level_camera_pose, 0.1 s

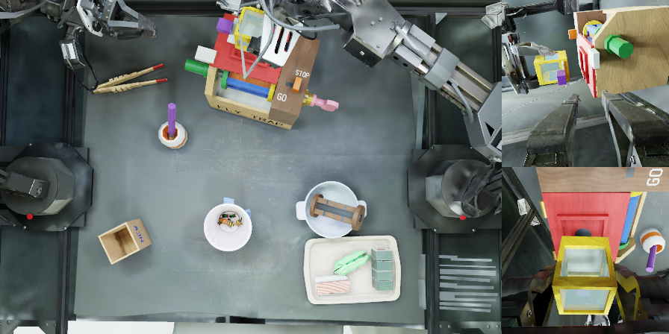R 13 661 279, -42 90 14, -29 1 -96, 51. L -190 707 307, 95 15 -28, -13 99 8, 21. Camera 910, 0 100 6, 100 0 0
R503665320458590514471501404051 L452677327595515472487599508021

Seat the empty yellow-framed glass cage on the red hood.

R503669320459590512471500404040
